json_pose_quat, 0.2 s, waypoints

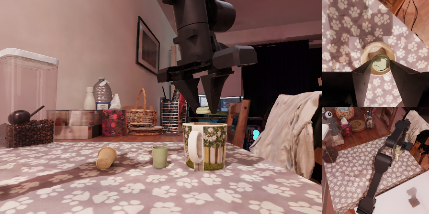R 297 -408 111, 12 -17 -98, -80 -60 0, 32. Camera -43 -326 102, 100 -1 3, -1 -100 0
{"arm": {"position": [0.297, -0.408, 0.111], "rotation": [0.048, 0.889, -0.446, 0.091], "gripper": 0.032}}

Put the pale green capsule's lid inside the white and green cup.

{"arm": {"position": [0.300, -0.410, 0.102], "rotation": [0.044, 0.889, -0.448, 0.084], "gripper": 0.028}}
